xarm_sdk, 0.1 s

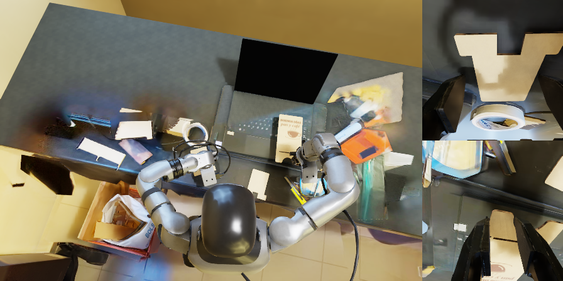R 261 -254 102, 4 1 -100, -11 99 1, 26. L 280 84 13, 23 6 -97, -29 96 -1, 79. Camera -15 44 1107, 33 1 -94, 2 -100 0
right.set_servo_cartesian([261.0, -253.9, 102.0, 179.5, 2.6, -173.5])
right.set_gripper_position(274)
left.set_servo_cartesian([280.3, 83.6, 12.5, -179.6, 13.8, -162.9])
left.set_gripper_position(846)

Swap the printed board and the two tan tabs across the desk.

right.set_servo_cartesian([261.2, -253.7, 102.1, 179.5, 2.5, -173.5])
right.set_gripper_position(0)
left.set_servo_cartesian([280.7, 85.1, 8.7, -179.8, 13.8, -162.8])
left.set_gripper_position(415)
